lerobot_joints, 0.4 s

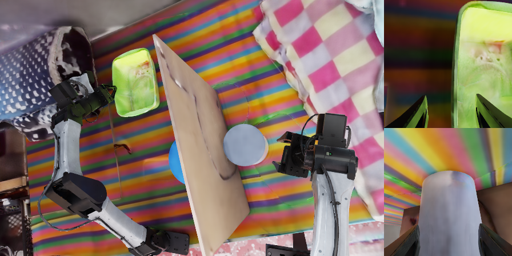R joints -7 99 72 -60 -38 96, 327 -168 112, 11 60 -79, -98 20 2, 60. L joints 27 134 116 -39 17 2, 539 452 93, 59 -2 -81, 27 -94 22, 50. Camera 302 -193 871, 11 36 -93, 4 -93 -35
{"right_j1.pos": -7.3, "right_j2.pos": 99.2, "right_j3.pos": 71.8, "right_j4.pos": -60.0, "right_j5.pos": -37.6, "right_j6.pos": 95.7, "right_grip.pos": 62, "left_j1.pos": 27.2, "left_j2.pos": 134.0, "left_j3.pos": 116.1, "left_j4.pos": -39.4, "left_j5.pos": 16.6, "left_j6.pos": 2.3, "left_grip.pos": 50}

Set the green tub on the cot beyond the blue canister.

{"right_j1.pos": -7.3, "right_j2.pos": 99.2, "right_j3.pos": 71.8, "right_j4.pos": -60.0, "right_j5.pos": -37.6, "right_j6.pos": 95.7, "right_grip.pos": 61, "left_j1.pos": 27.5, "left_j2.pos": 134.0, "left_j3.pos": 116.9, "left_j4.pos": -38.6, "left_j5.pos": 18.3, "left_j6.pos": 1.6, "left_grip.pos": 51}
